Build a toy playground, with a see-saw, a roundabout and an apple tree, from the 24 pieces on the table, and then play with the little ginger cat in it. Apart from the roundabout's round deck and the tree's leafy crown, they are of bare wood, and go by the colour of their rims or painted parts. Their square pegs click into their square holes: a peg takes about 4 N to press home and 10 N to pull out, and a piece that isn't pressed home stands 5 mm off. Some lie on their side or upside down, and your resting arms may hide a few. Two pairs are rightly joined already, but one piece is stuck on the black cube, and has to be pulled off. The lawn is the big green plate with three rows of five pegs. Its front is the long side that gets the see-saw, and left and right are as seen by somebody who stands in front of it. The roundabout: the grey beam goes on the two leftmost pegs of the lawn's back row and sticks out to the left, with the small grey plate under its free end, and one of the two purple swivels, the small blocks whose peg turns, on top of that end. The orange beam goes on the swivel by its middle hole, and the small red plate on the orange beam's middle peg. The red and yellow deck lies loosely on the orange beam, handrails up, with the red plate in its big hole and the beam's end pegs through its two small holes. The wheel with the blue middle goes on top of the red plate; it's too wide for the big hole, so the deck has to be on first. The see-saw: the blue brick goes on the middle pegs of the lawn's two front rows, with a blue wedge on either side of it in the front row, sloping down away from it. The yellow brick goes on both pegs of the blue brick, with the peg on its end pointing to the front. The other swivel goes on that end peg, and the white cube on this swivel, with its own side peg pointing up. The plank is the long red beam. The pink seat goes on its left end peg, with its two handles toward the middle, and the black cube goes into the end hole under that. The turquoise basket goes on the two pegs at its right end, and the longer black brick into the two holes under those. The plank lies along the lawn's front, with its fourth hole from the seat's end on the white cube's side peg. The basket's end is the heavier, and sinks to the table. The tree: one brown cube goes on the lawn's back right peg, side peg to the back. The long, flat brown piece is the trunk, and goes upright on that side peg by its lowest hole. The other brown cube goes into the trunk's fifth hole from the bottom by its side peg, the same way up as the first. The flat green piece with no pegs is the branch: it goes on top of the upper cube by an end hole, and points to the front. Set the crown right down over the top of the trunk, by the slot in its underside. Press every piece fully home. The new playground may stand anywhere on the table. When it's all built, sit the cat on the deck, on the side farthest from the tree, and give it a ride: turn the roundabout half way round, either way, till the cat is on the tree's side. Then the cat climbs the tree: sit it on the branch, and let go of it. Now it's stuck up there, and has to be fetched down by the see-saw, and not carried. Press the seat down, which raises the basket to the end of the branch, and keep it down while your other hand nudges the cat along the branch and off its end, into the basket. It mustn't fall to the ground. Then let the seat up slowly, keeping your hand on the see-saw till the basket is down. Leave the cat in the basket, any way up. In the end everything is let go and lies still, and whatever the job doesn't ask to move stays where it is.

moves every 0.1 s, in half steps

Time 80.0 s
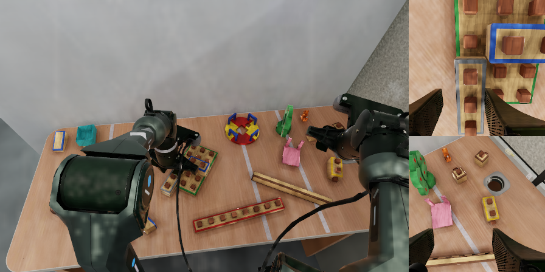C553 R578616327524585547589499454060 L475654331502600499591498459045

L416426511524478468510
L387426518537472460507
L367436536546470465500
L362448549551474473500
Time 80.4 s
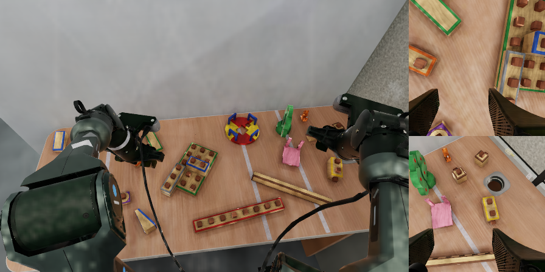C553 R578616327524585547589499454060 L456643334520596518595485473052

L362464567550476485500
L358472581547478493500
L356488587540478498500
L356498585536478500500
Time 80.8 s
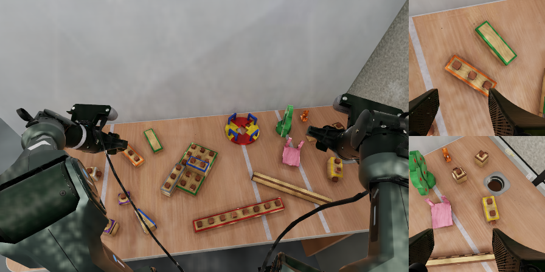C553 R578616327524585547589499454060 L433640347520588543597487482052

L349506574534478504500
L344512561532478505500
L340518547529478509500
L337520535527476511500
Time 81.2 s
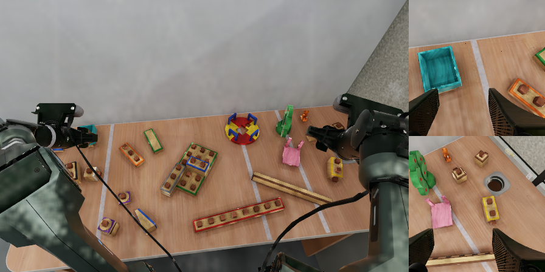C553 R578616327524585547589499454060 L407644356511580559599492492052

L349520522523478513500
L360520511521478512500
L388520510517482510500
L408522510515486508500
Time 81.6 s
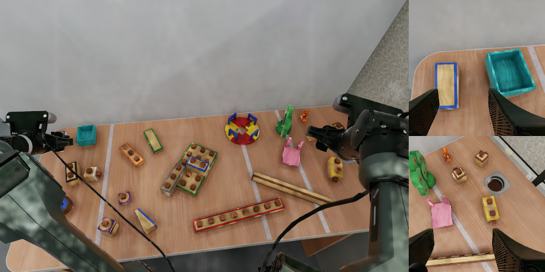C553 R578616327524585547589499454060 L385649358499574567600498503052

L442522518510490505500
L469522525506494503500
L487514525
L496508522
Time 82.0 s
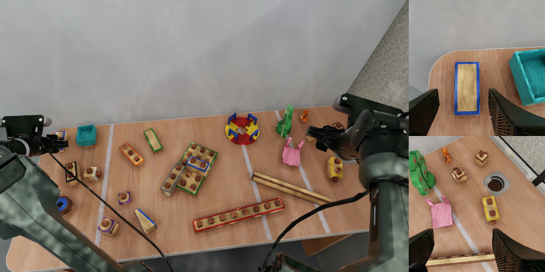C553 R578616327524585547589499454060 L379654360496573568600500505052

L500500516
L499494512
L499494510
L499492508
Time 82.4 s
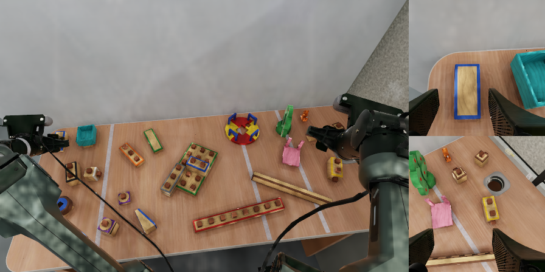C553 R578616327524585547589499454060 L379654361496573568600501505052

L501494508
L501494508
L501494506
L502496504
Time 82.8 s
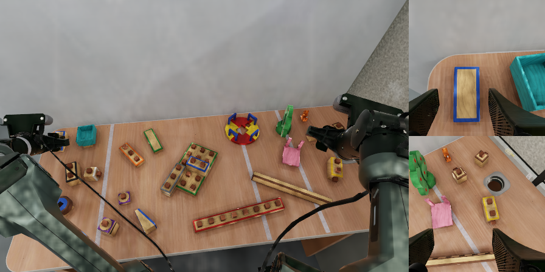C553 R578616327524585547589499454060 L379654361496572569600500505052

hold
hold
hold
L501506506
L502514514502500502500
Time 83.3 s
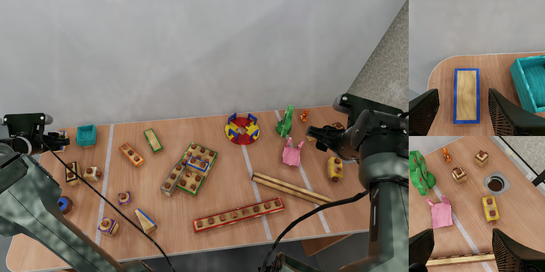C553 R578616327524585547589499454060 L379654362495572569600500506052

L501522524
L499530532
L497530530
L497526526
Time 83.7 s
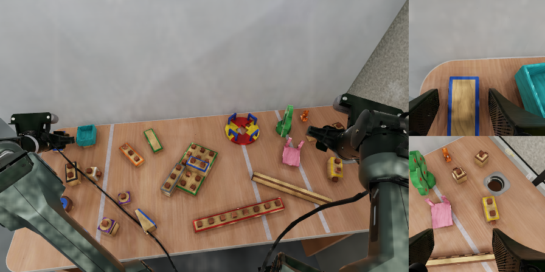C553 R578616327524585547589499454060 L380658367495571570600501506052

L496518518
L497512512
L497506506500500500460
L500504502500500500460
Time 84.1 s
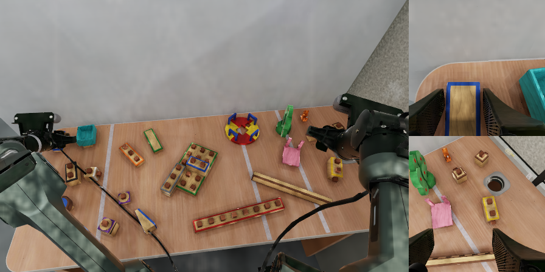C553 R578616327524585547589499454060 L379660369495571570600501506036

L500504500500500500461
L500504500500500500470
L500504500500500500470
L500504500500502500470
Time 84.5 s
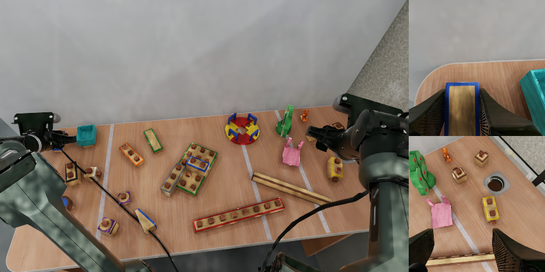C553 R578616327524585547589499454060 L379660369495571570600501507031

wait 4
L500488500
L500472500
L509444493500492502490
L520418486502484504490
L547402457501468510490
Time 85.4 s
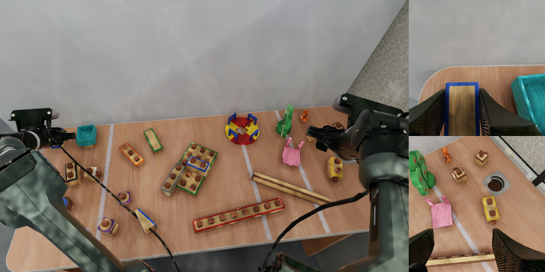C553 R578616327524585547589499454060 L381653367491571569599501512031

L568398433500454514490
L579418402500448516490
L577432388502448518490
L568454373502452518490
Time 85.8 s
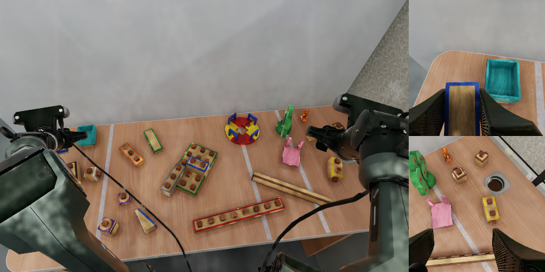C553 R578616327524585547589499454060 L395641352468571563593511536031

L563470364502454516490
L560488360504456515490
L558502359507460513490
L554522389511472505490
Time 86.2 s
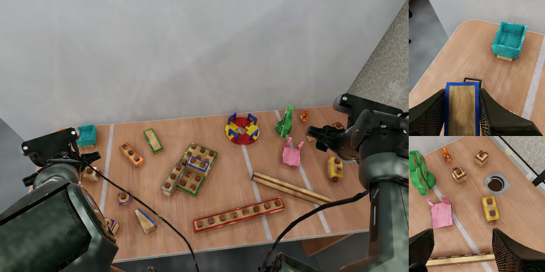C553 R578616327524585547589499454060 L405641329449569552581516557031

L551536423514486498490
L549544461513496487490
L548546481512502481490
L541548490510502481490
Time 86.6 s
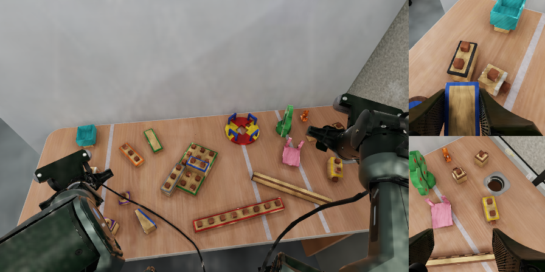C553 R578616327524585547589499454060 L413648321452570552579510560031

L535554492508502481490
L523550494505502487490
L512542499505502492490
L504526500
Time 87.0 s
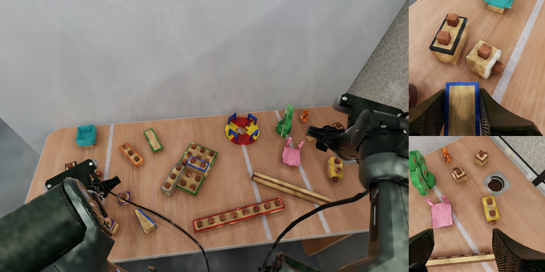C553 R578616327524585547589499454060 L417657320458573554580501560031

L502516500
L502508500
L502506500
L502506500
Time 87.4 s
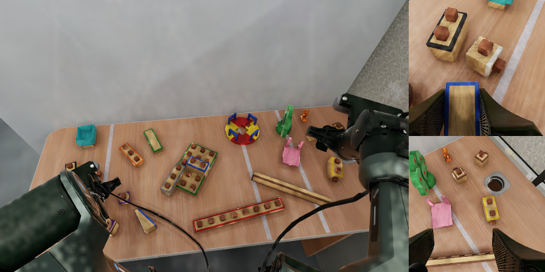C553 R578616327524585547589499454060 L417659320458573555580501560031

L502506498
L502506498
L502506498
L502506496
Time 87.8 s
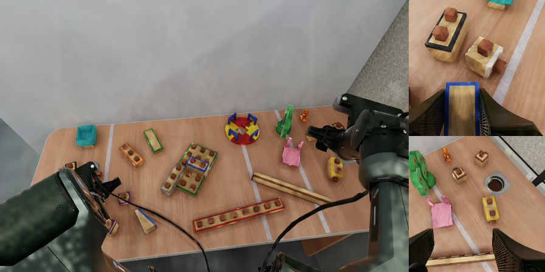C553 R578616327524585547589499454060 L417660320458572555580501560031

L504504496
L505504494
L505506494
L505506494
L505504494
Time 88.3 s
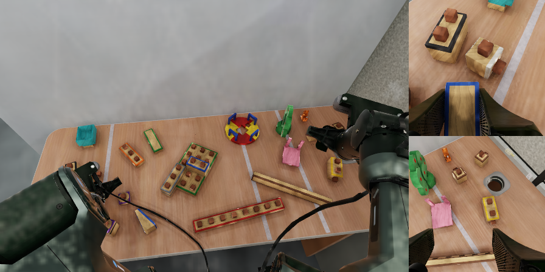C553 R578616327524585547589499454060 L417660320458571556580501560031

L503504494
L503504494
L502504496
L502504496
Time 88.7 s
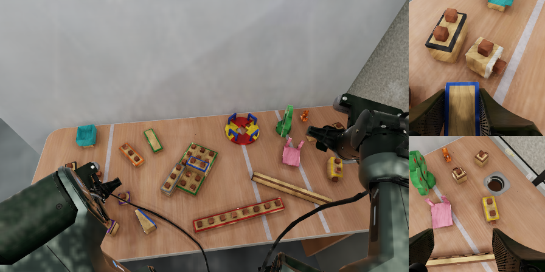C553 R578616327524585547589499454060 L417660320458571556580501560031

L502504496
L502504496
L502504496
L502504496
L502504498
L502504498
L502504498
L502502498
L502502498
L502502498
L502502498500500500520
L502502498500500500520
L502502498500500500517
L493490509
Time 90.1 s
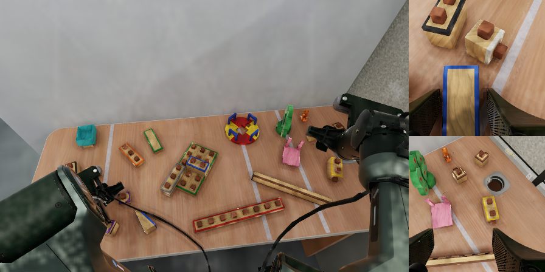C553 R578616327524585547589499454060 L419662318460575553580501560048

L488482515507500507500
L488482515508500505500
L489484513506500505500
L496478504506500505500
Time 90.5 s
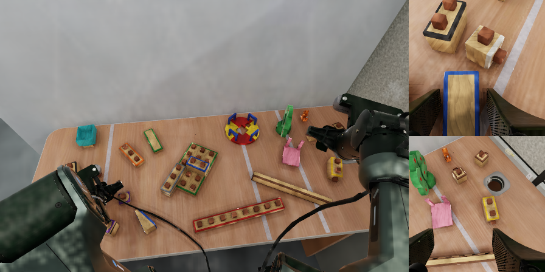C553 R578616327524585547589499454060 L418661319459573554580501560048

L505472492
L512466479494498497500
L518468468481498490500
L514484467460496476506
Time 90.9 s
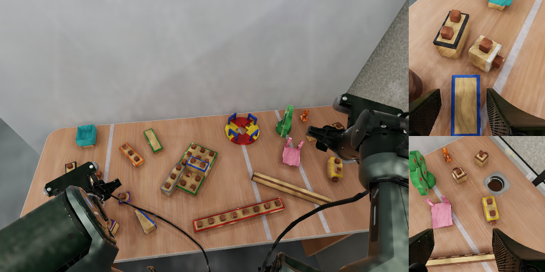C553 R578616327524585547589499454060 L419655317459575551580502560049

L503492474446496464506
L504488484438496457500
L509482487437498453500
L517482490441500453500
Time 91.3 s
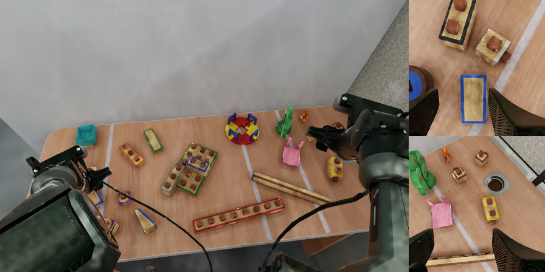C553 R578616327524585547589499454060 L417652316473592529579504561052

L521482492445502454500
L525492495456502459500
L525500495464502464500
L523516494477502475500
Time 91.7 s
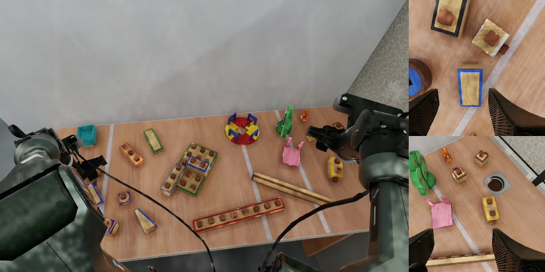C553 R578616327524585547589499454060 L418650316495600504579501561052

L519526494486502484500
L515526494493502493500
L511520495494502495500
L510514497
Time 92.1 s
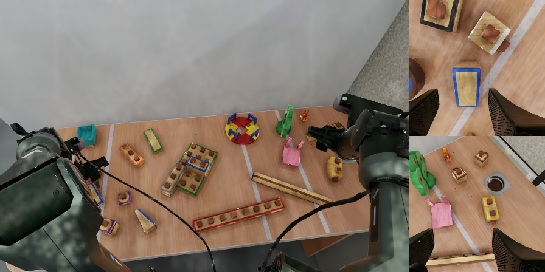C553 R578616327524585547589499454060 L419653316499600500579501561052

L511510495
L509506495
L509506495
L509506495
L509506495
L509504495
L507504495
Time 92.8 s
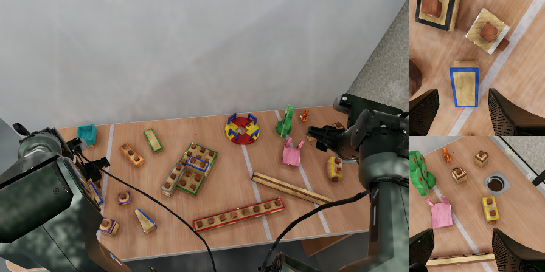C553 R578616327524585547589499454060 L420653316499600500580501561052

L505502494
L502502496
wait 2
L502508498
L502516498
L500528498
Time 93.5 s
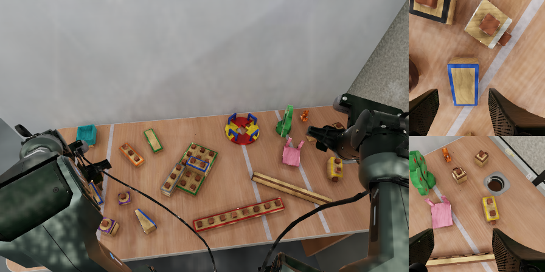C553 R578616327524585547589499454060 L421655315501600498580501561052

L498536502
L495536506
L495532506
L495522506
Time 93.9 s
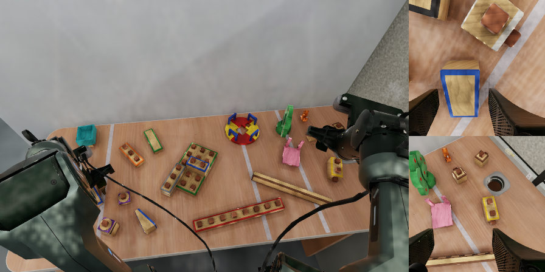C553 R578616327524585547589499454060 L421661315501600497580501560052

L495514506
L495506506502502500460
L495502506502502500460
L495500506502500500461
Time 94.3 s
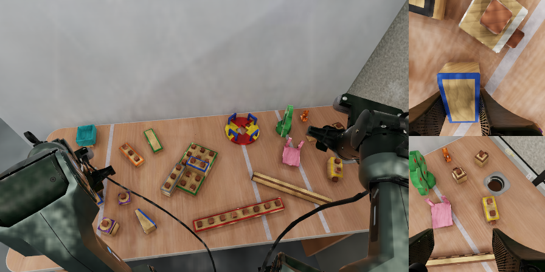C553 R578616327524585547589499454060 L421662315501600497580501560031

L495498506502500502470
L495498506502500502470
L495498506502500502470
L495498506
L495498506
L498500504
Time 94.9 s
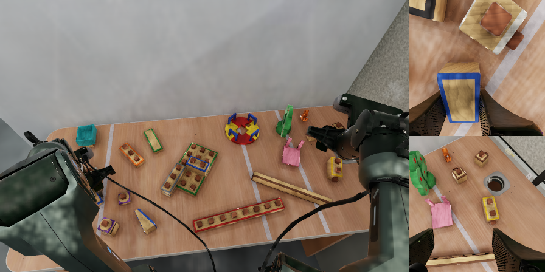C553 R578616327524585547589499454060 L421662315501600498580501560031

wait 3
L500484500
L500470500
L518448504500506500490
L534430506500512500490
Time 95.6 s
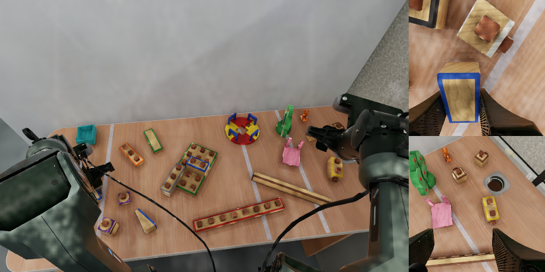C553 R578616327524585547589499454060 L422658317500600499581501558031

L576424506500526500490
L606424508500536500490
L629428498500546500490
L638434485498548500490
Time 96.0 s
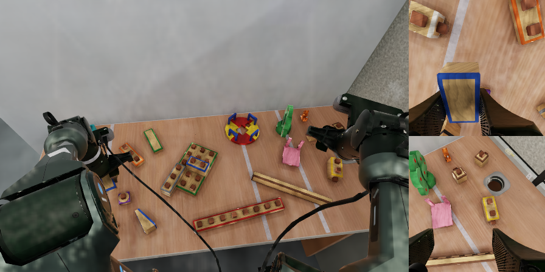C553 R578616327524585547589499454060 L438646320498600503592501540031

L642448475496554500490
L644458473496558502490
L643478479494562501490
L642494485492564501490
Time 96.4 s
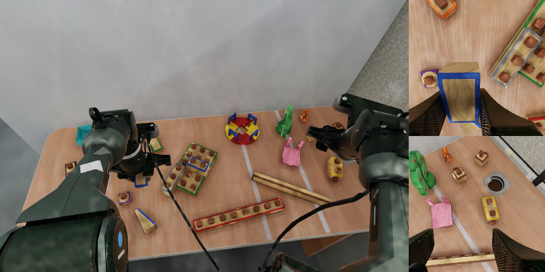C553 R578616327524585547589499454060 L462639319499600503600501507031

L637518497490562501490
L635534503488562501490
L620544503488556503490
L608544506492548501490
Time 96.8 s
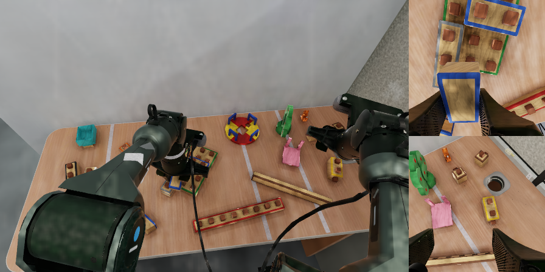C553 R578616327524585547589499454060 L484645320499600497596501473031

L582544505494538501490
L564544507494530501490
L533538510496518502490
L511532513498510502490
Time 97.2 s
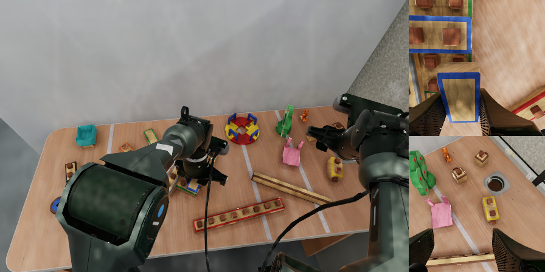C553 R578616327524585547589499454060 L494652321497600495591500458031

L497522512
L493514509
L491506505
L492502503
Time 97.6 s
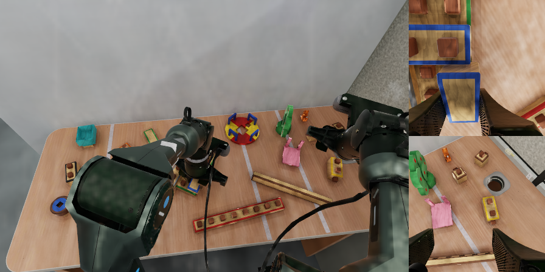C553 R578616327524585547589499454060 L494655322497600495590500456031

L492500501
L492498501
L492498499
L492498499
L494500499
L496500498
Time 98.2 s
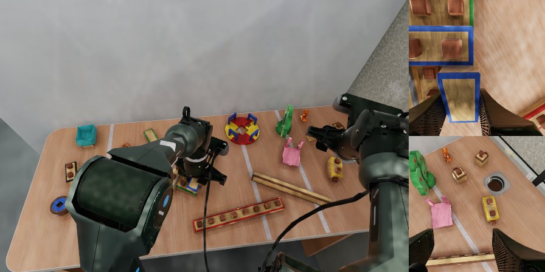C553 R578616327524585547589499454060 L494655323498600495590500457031

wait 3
L496502500
L494504501
L494504501
L496506502
L498506502
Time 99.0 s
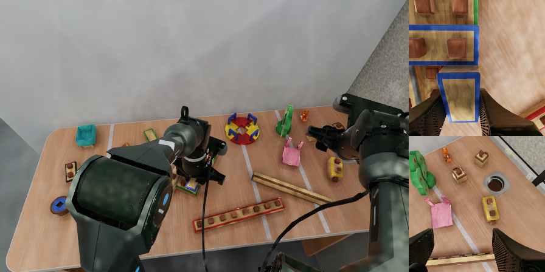C553 R578616327524585547589499454060 L493655323497600495590500457031

L498506500
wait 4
L502502500
L502502502
hold
hold
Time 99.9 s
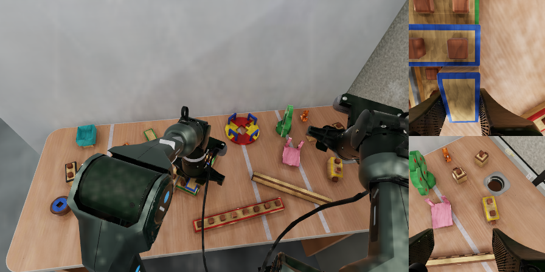C553 R578616327524585547589499454060 L493656323497600494590500457031

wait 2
L502502502
L502504502
L500504502
L500504500
L500504498
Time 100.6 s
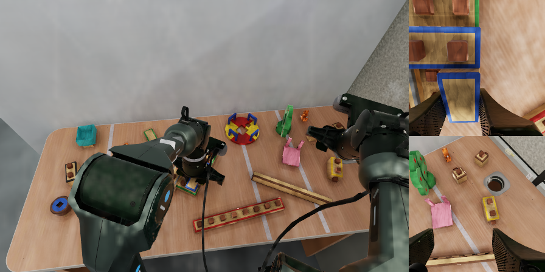C553 R578616327524585547589499454060 L493656323497600495590500457031

L500506496
L499508494498502500490
L497512492
L497510494
L499506494
